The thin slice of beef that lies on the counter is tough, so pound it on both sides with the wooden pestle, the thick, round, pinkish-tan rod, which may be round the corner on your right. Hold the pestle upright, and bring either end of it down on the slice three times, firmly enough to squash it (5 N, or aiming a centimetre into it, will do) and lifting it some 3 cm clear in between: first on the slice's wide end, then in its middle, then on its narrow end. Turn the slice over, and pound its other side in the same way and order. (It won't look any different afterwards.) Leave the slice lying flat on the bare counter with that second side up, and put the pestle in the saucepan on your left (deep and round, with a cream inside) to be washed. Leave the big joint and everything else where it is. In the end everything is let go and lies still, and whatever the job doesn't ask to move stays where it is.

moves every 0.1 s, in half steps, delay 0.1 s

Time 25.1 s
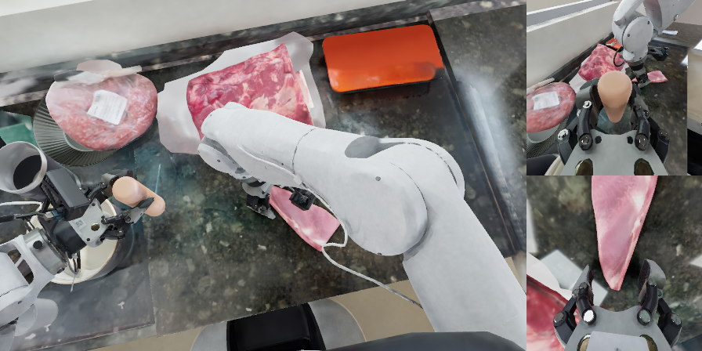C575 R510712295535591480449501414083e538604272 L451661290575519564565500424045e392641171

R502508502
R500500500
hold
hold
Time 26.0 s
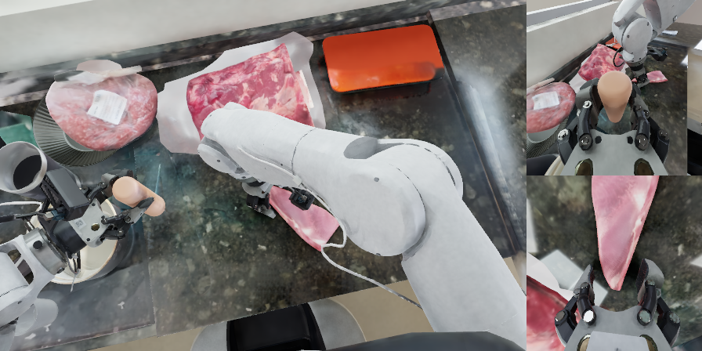C575 R510712295535592481450501414074e538604272 L451661290575519564565500424045e392641171

R500498500500500500488
R500500500500500500488
R500500500500500500488
R500500500500500500488
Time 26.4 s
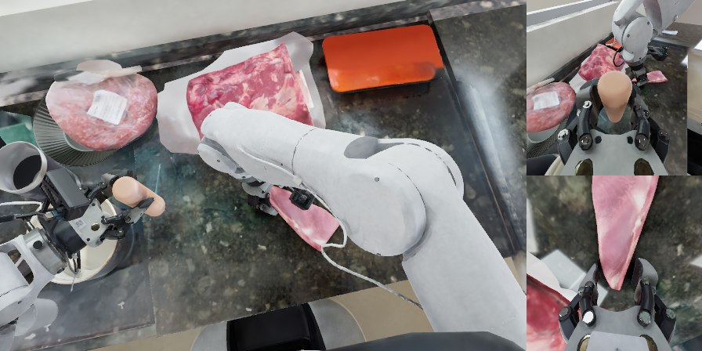C575 R510712295535592480450501414057e538604272 L451661290575519564565500424045e392641171

R500500500500500500488
R500500500500500500488
R502502500500500500488
R502502500500500500488
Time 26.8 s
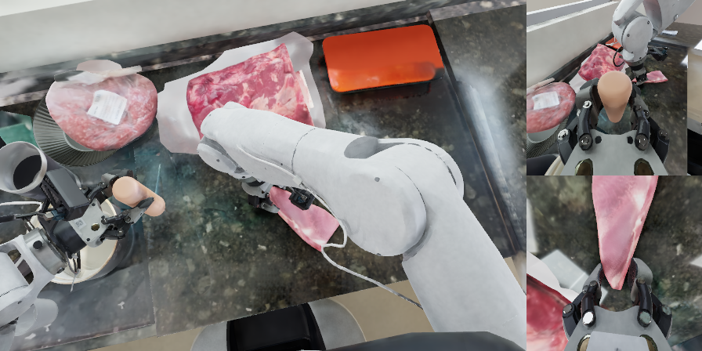C575 R510712295535592480450501414042e538603272 L451661290575519564565500424045e392641171

R502502500500500500488
R502502500500500500488
R502502500500500500494
R504486501500502500494
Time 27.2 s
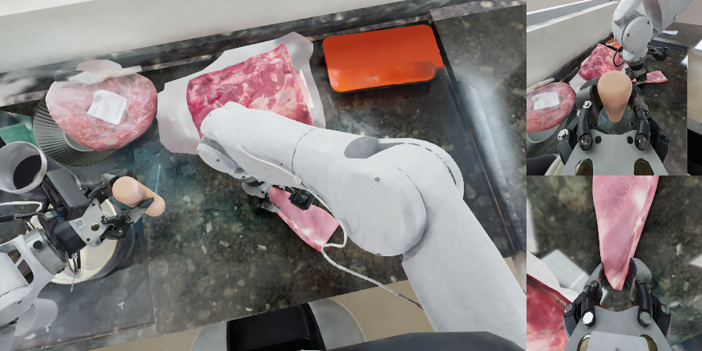C575 R510711295535592480450501414041e538601272 L451661290575519564565500424045e392641171

R508472501500502500494
R491456504505498515504
R477450502513496529500
R473444501514496533500
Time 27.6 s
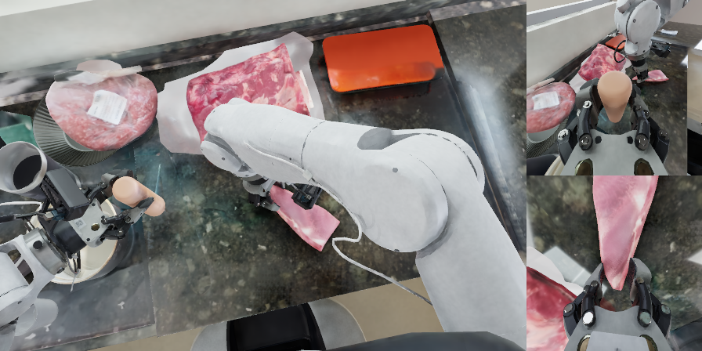C575 R507705295525596485450499413041e543594272 L451661290575519564565500424045e392641171

R476446500512494535500
R475450502514496535500e567438500
R476450500514496535500
R472452497512494535500
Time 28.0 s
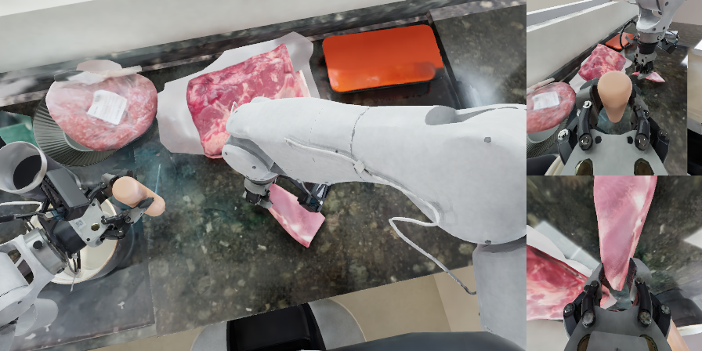C575 R501695295497600497455495411041e557579272 L451661290575519564565500424045e392641171

R474454499512494535500
R476458500512494535500
R476458498514496535500
R476460498514496535500
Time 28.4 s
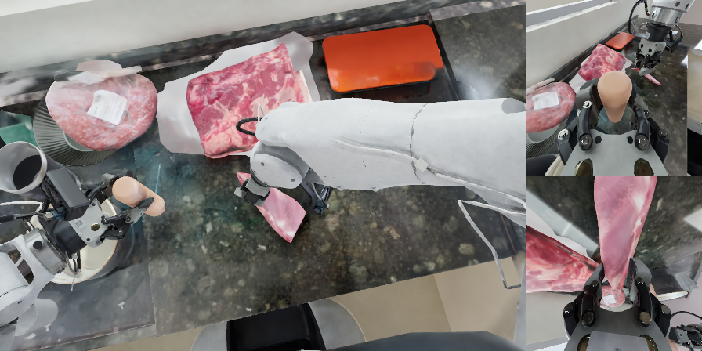C575 R496687296474596505459494409041e567574271 L451661290575519564565500424045e392641171

R478464498512494535500
R480468498512494535500
R482470499512496535500
R484474499512496535500
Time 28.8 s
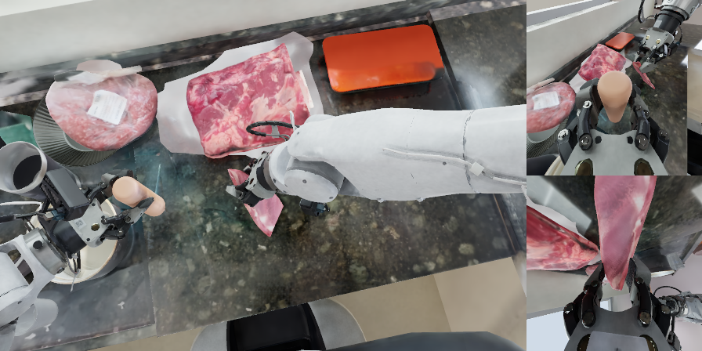C575 R490680296449585512465493407041e578573271 L451661290575519564565500424045e392641171

R484476499512496535500
R486484497512496535500
R486488497512496533500
R490492498510496532500
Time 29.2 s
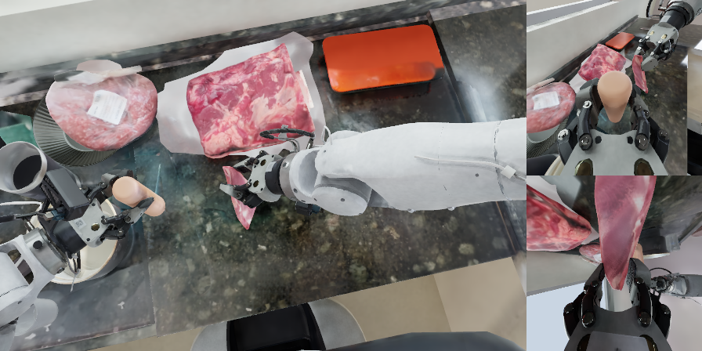C575 R485675296426565518471495404041e587578272 L451661290575519564565500424045e392641171

R490492498510496534500
R492500499510496534500e504532513
R493502497510496534500e487530516
R496510499513496531500
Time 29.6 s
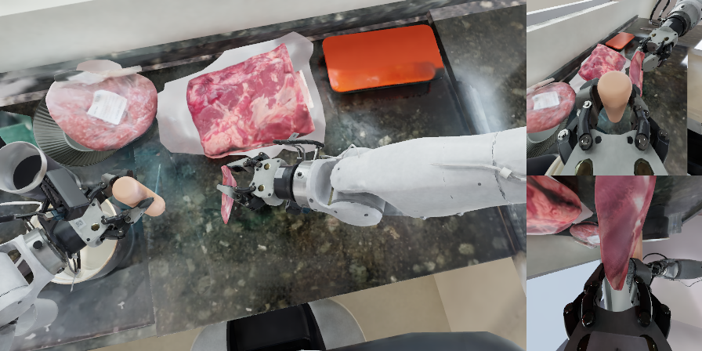C575 R483673296413544520476496403040e589585274 L451661290575519564565500424045e392641171

R498512502512496533500
R510522500510496532500e480556521
R525532498510498532500e470560519
R542538492507498516500
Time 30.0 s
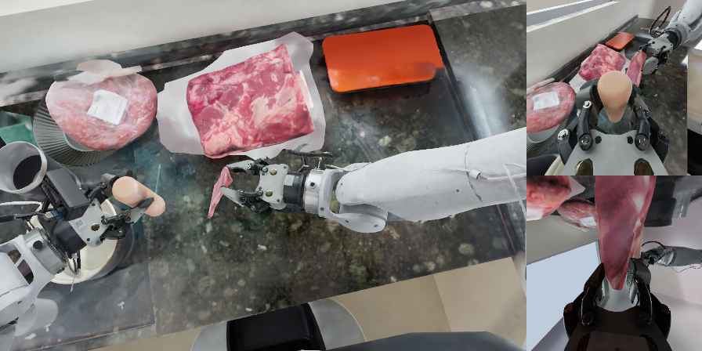C575 R485676295404517520480500402040e586594278 L451661290575519564565500424045e392641171

R555536490
R556520492e490488500
R559518491e484484501
R557518490
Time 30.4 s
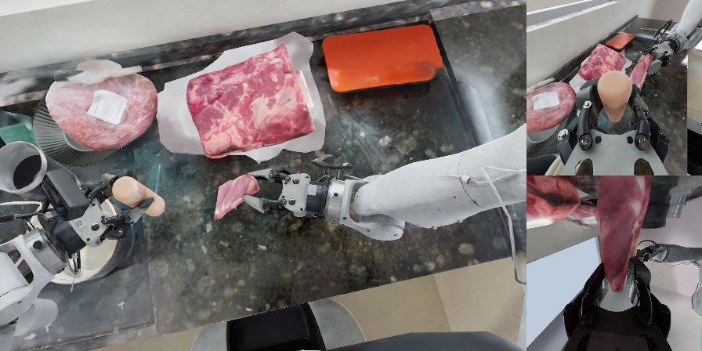C575 R496680293403517520480500402040e584595278 L451661290575519564565500424045e392641171

R557518490
R561520489495500483500e476460496
R565524488492500466500e462430487
R563524489493500460500
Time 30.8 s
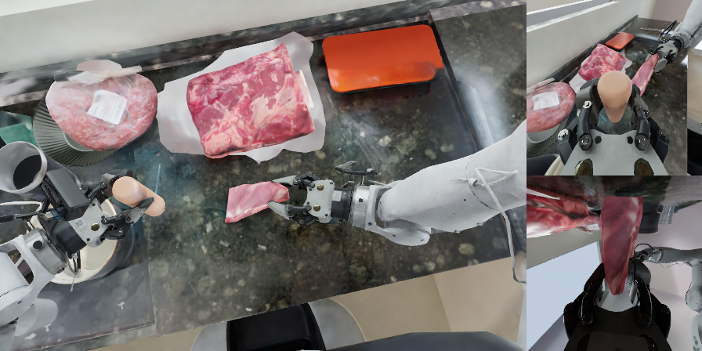C575 R507684291406528519479499402039e580590277 L451661290575519564565500424045e392641171

R563528491493500460500
R559532491493500460504e441448481
R556534492493500460500e420456483
R553542489493498460500
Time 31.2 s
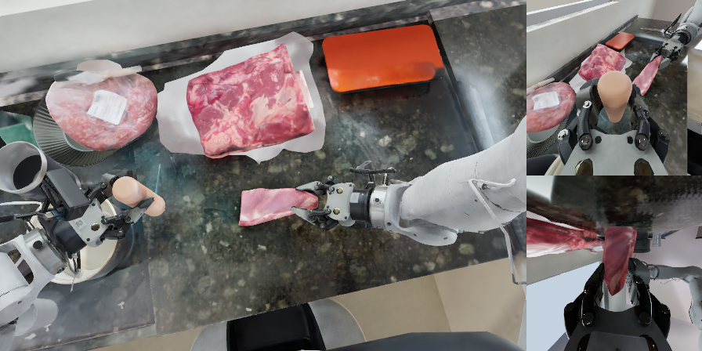C575 R519691288418555517479499402039e571579274 L451661290575519564565500424045e392641171

R548544493495498460500
R527526497496500477500e447492490
R519524497497500483500e447504492
R523534494497500481500
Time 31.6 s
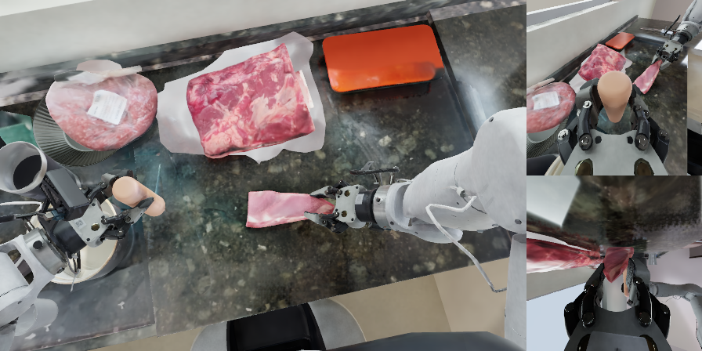C575 R526699287432571515479500402038e560576271 L451661290575519564565500424045e392641171

R523534494495500481500
R519528497497500485500
R513520498498500487500e470508496
R512518500498500487500e469504494
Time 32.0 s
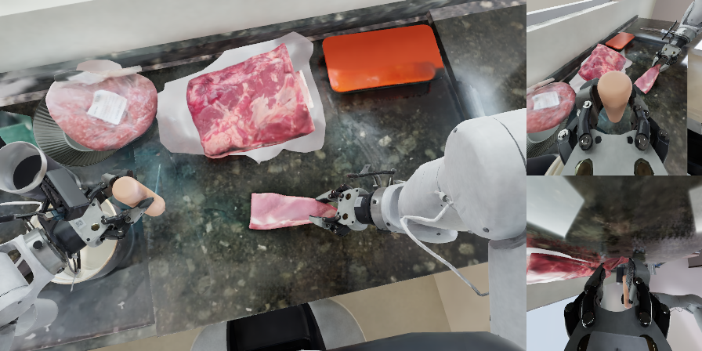C575 R529703287438578513479500402038e555577271 L451661290575519564565500424045e392641171

R510518500497498485500
R508516499497500485500
R504512499499500486500
R504512499498500487504
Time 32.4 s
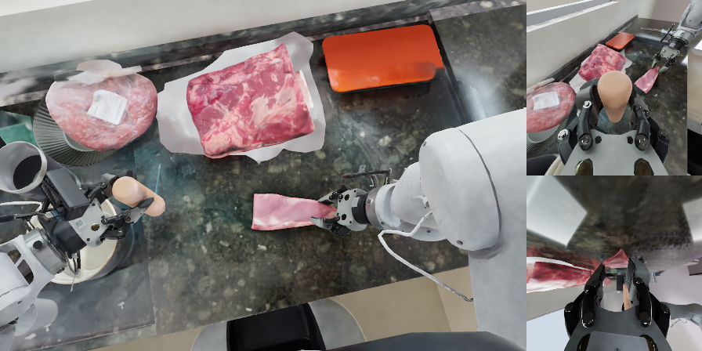C575 R531707286447584512479501402038e551577269 L451661290575519564565500424045e392641171

R504512499498500489500e510494500
R502506500499500494500e516494503
R497498504
R497498504
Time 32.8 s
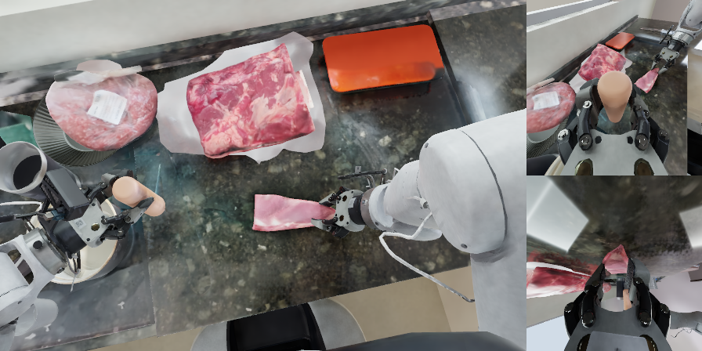C575 R531708286451586511479501402037e550576269 L451661290575519564565500424045e392641171

hold
hold
R500498502500500500532
R500500502500500500532
R500500502500500500522
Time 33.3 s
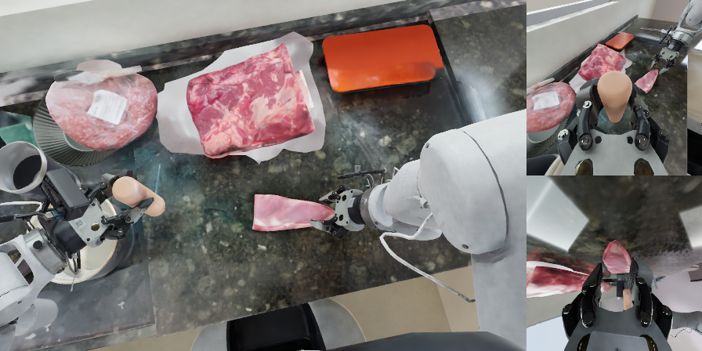C575 R531708286451586511479501402066e551576269 L451661290575519564565500424045e392641171

R500500500500500500506
hold
hold
hold
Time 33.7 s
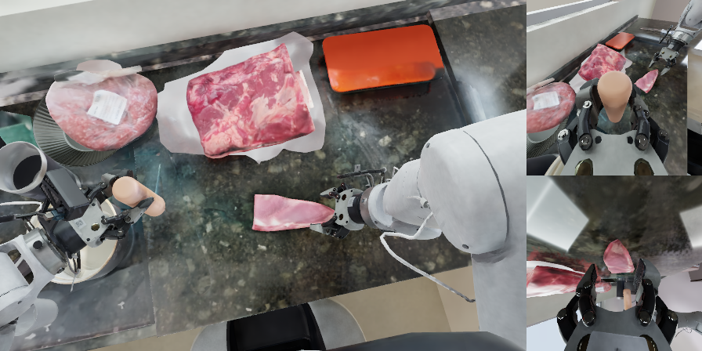C575 R531708286451586511479501402069e551574268 L451661290575519564565500424045e393642172

R502472498 L528504501
R502444498 L556508504
R521436508499502496500 L573508501
R540440514499504492500e529440465 L575506502500500500490
R546448515500506490500e533448467 L569506503
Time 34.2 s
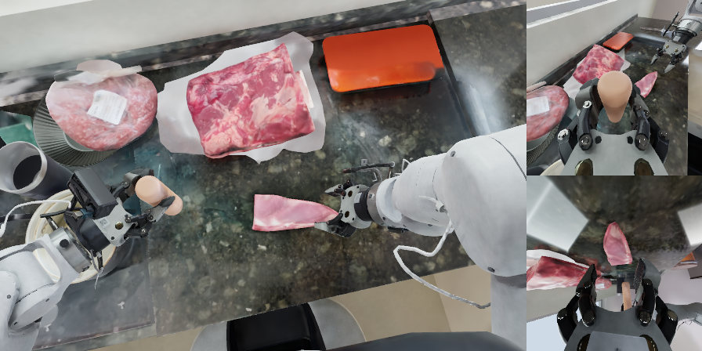C575 R535697286454588510479500402069e552566263 L463664291574520565566501425045e396646174

R552460516499508492500 L567504502500502500490
R564470518498510489500 L566506504498500502490
R570476517498510487500 L569504503
R568476517498510487500 L571504501
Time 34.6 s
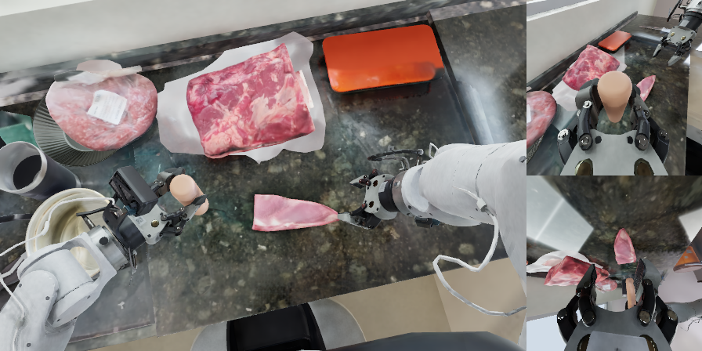C575 R547690289461591511473499404069e557559258 L476666292573521565566500425045e400653177

R570474517496510487500 L571506503500500500490
R568474519498510487500 L569504503
R567474521499510486500 L569504501500500500490
R566476518498508487500 L567504502
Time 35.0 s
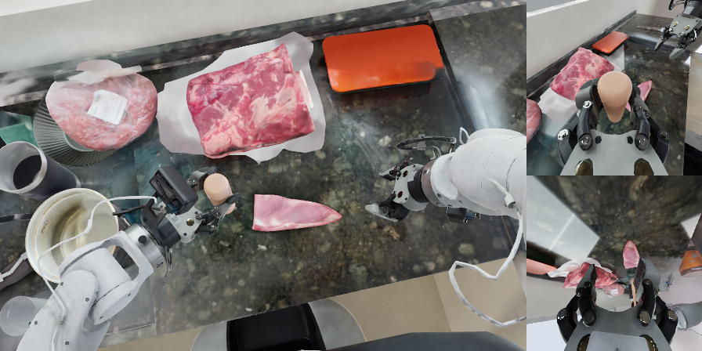C575 R562685292471595510465499406069e559556255 L491668293572522566567501426045e408660182

R559478519500508488500e518488491 L563504502498500500490
R543484512499506492500e516490493 L542502502
R529486509499504496500 L536500501
R527490509499504496500 L532502502
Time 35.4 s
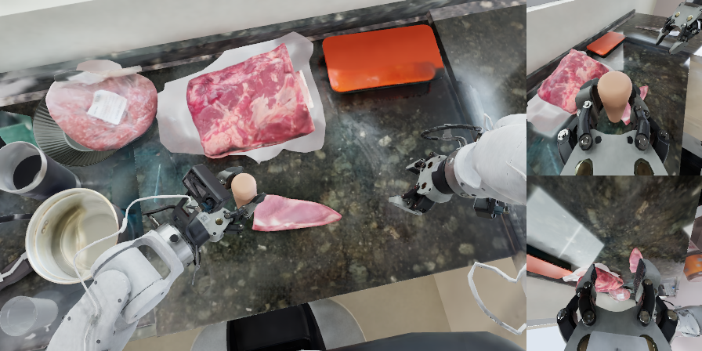C575 R570683293476597509462500407069e560554254 L499668294572523566567500426045e412664185

R525490509501504496500 L533504500
R521492506501502496500 L526504501500500502490
R519494506499502496500 L520502502
R515494505 L516500501
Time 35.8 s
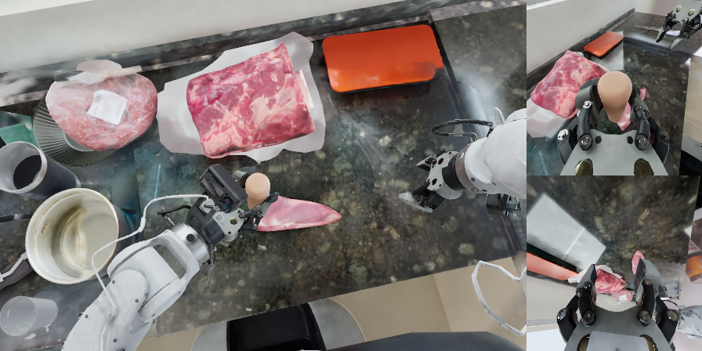C575 R574681294479597509460500408069e561554253 L504669294572523566567501426045e415666186

R513496505 L514502501
R511496504500502498500 L514502501
R511496504 L514502503
R511494504500502498500 L514502503
